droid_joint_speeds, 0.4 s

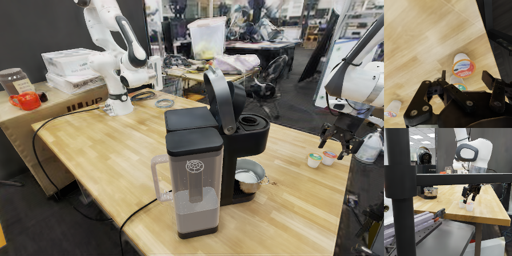R joints -15 24 -13 -140 48 153 -143, 390 -201 53, 7 23 -97, -93 35 1, 78. Camera 259 589 527, 69 -53 -50, -62 -78 -3

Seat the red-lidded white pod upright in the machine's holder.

[-0.01, 0.00, 0.00, 0.01, -0.02, -0.01, 0.01, 0.12]
